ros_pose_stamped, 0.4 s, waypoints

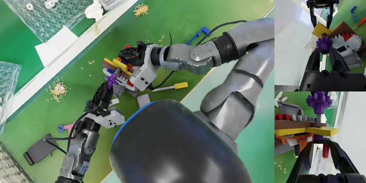R 265 -108 190, 69 42 -60, 58 18 79, 34. L 240 -15 181, 43 -89 -14, -57 -15 -81, 18. Camera 91 14 765, 14 -13 -98, -69 -72 0
right_pose: {position: {x: 0.2649, y: -0.1083, z: 0.1903}, orientation: {x: 0.496, y: 0.743, z: 0.408, w: 0.189}}
right_gripper: {position: 0.0341}
left_pose: {position: {x: 0.2396, y: -0.0146, z: 0.1814}, orientation: {x: 0.383, y: -0.651, z: 0.653, w: 0.051}}
left_gripper: {position: 0.0177}

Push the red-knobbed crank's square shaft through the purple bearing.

right_pose: {position: {x: 0.2629, y: -0.1046, z: 0.1907}, orientation: {x: 0.494, y: 0.745, z: 0.410, w: 0.180}}
right_gripper: {position: 0.0000}
left_pose: {position: {x: 0.2423, y: -0.0274, z: 0.1812}, orientation: {x: 0.385, y: -0.651, z: 0.652, w: 0.053}}
left_gripper: {position: 0.0000}
